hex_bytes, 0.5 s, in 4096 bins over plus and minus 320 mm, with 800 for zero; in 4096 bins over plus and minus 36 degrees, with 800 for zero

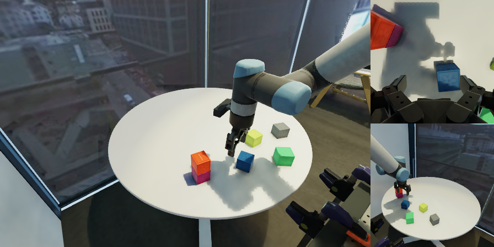R 163 453 488, -1 100 0, 62 1 78, 85. Camera 569, -3 57 82, 100 5 0

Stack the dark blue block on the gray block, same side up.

7868968727EC7FE681002
